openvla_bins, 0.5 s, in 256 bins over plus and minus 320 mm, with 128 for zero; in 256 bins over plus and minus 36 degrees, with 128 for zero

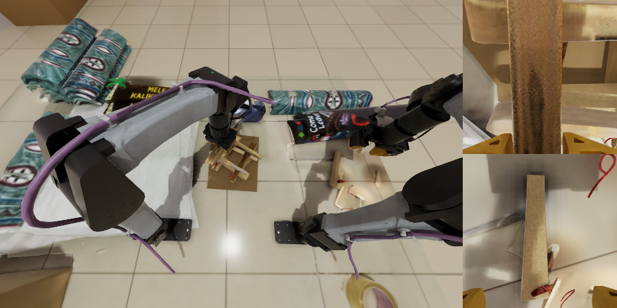R 462 -18 478, 1 41 91, 94 30 -15, 58. L -35 -33 493, -2 42 91, 87 46 -20, 24. Camera 563, 0 -40 -92

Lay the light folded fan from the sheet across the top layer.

128 128 128 129 129 127 160 128 130 130 127 127 128 51
